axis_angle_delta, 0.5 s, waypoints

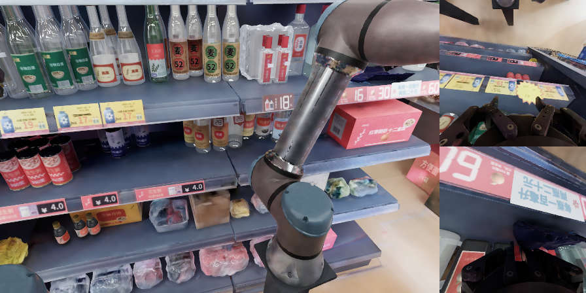R 358 -899 678, 80 16 -57, -19 98 1, 15. L 367 361 724, 50 0 -87, 0 100 0, 88. Camera -311 30 929, 79 -29 -54, -34 -94 0

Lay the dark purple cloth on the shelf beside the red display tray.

right position: -5.4 0.3 4.5; rotation: 0.11 -0.99 -0.04 6.2; gripper: 7.6
